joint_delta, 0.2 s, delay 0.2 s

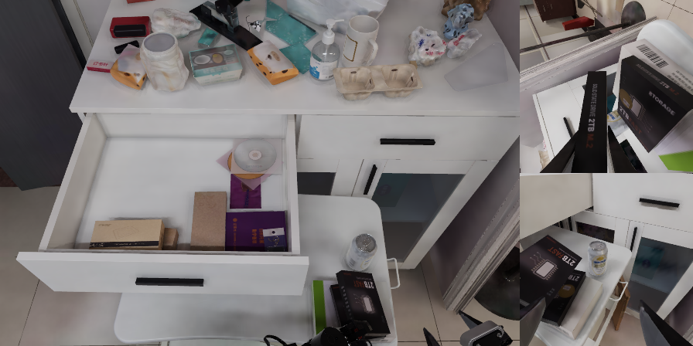R joints -28 36 41 -26 -58 -20, 254 -278 209, 84 48 -26, 50 -87 0, 88. L joints -66 89 67 3 -16 99, 243 -119 151, 57 -67 -47, -13 49 -86, 22. Camera -33 71 1076, 58 8 -81, 13 -99 0

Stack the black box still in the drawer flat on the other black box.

L498539487558484494478
